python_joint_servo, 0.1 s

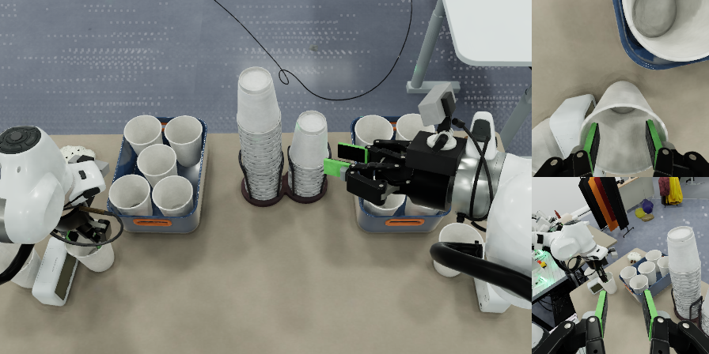R joints 26 -38 0 -140 79 143 -66, 428 -102 452, 44 86 -26, 79 -51 -33, 44. L joints -7 -7 5 -136 1 128 12, 478 382 98, 1 1 -100, -23 -97 -1, 56. Camera 0 -4 1058, 55 1 -83, 0 -100 -2
right.servo_j([0.461, -0.657, -0.005, -2.435, 1.381, 2.502, -1.156])
right.gripper.move(0.044)
left.servo_j([-0.129, -0.127, 0.086, -2.374, 0.009, 2.240, 0.208])
left.gripper.move(0.056)

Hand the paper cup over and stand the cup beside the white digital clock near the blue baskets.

left.servo_j([-0.129, -0.124, 0.086, -2.371, 0.009, 2.240, 0.208])
left.gripper.move(0.044)
